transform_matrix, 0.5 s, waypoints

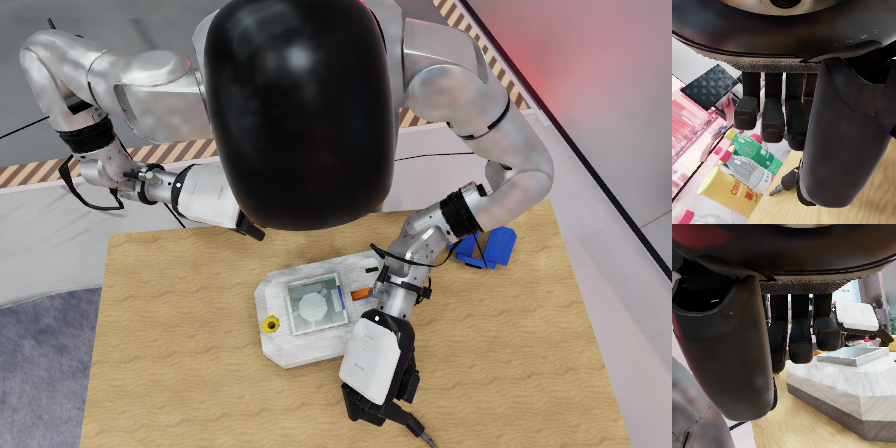R -12 -62 274, -10 60 -80, 34 77 54, 26, tips 5 94 210, -10 166 199, -14 78 131, -32 80 122, -51 87 115. L 309 83 221, 26 22 -94, -62 79 2, 47, tips -54 -80 191, -71 -181 185, -50 -79 119, -66 -79 108, -83 -84 96. Camera 295 -6 895, -39 5 -92, 13 99 0
right matrix: -0.936 0.339 -0.098 -0.012 0.217 0.772 0.597 -0.062 0.278 0.537 -0.796 0.274; gripper: 0.026; thumb: 0.005 0.094 0.210; index: -0.010 0.166 0.199; middle: -0.014 0.078 0.131; ring: -0.032 0.080 0.122; little: -0.051 0.087 0.115
left matrix: -0.746 -0.616 0.255 0.309 -0.575 0.788 0.219 0.083 -0.336 0.017 -0.942 0.221; gripper: 0.047; thumb: -0.054 -0.080 0.191; index: -0.071 -0.181 0.185; middle: -0.050 -0.079 0.119; ring: -0.066 -0.079 0.108; little: -0.083 -0.084 0.096

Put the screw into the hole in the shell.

right matrix: -0.936 0.339 -0.098 -0.012 0.217 0.772 0.597 -0.062 0.279 0.537 -0.796 0.274; gripper: 0.030; thumb: 0.005 0.095 0.210
left matrix: -0.741 -0.618 0.265 0.337 -0.579 0.786 0.216 0.103 -0.341 0.007 -0.940 0.199; gripper: 0.044
